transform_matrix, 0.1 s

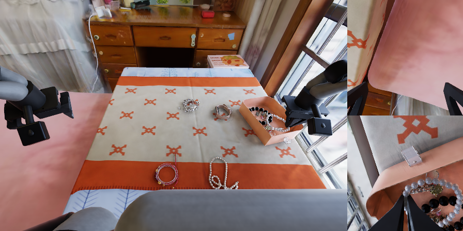R 394 -321 47, 0 -1 -100, 18 98 -1, 4. L 361 400 106, 23 10 -97, -43 90 -1, 89. Base. Camera 65 61 438, 69 -1 -73, -1 -100 0
right matrix: -0.984 0.176 -0.002 0.394 0.176 0.984 -0.011 -0.321 0.000 -0.011 -1.000 0.047; gripper: 0.004
left matrix: -0.873 -0.431 0.227 0.361 -0.419 0.902 0.100 0.400 -0.248 -0.008 -0.969 0.106; gripper: 0.089
base: 0.000 0.000 0.000

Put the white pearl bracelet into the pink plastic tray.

right matrix: -0.984 0.178 -0.002 0.394 0.178 0.984 -0.012 -0.321 0.000 -0.012 -1.000 0.043; gripper: 0.000
left matrix: -0.873 -0.430 0.229 0.361 -0.419 0.903 0.099 0.400 -0.250 -0.009 -0.968 0.106
